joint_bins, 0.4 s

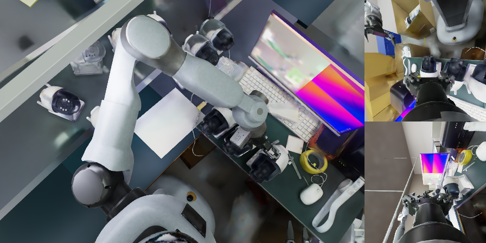R joints -149 30 59 116 123 -20 -51, 294 -276 315, 77 64 7, 5 5 -100, 102. L joints 138 60 -85 -105 -1 -16 31, 417 -68 244, 3 -50 -86, 0 87 -50, 102. Camera 117 67 1182, 19 18 -96, 68 -73 0

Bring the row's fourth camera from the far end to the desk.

done
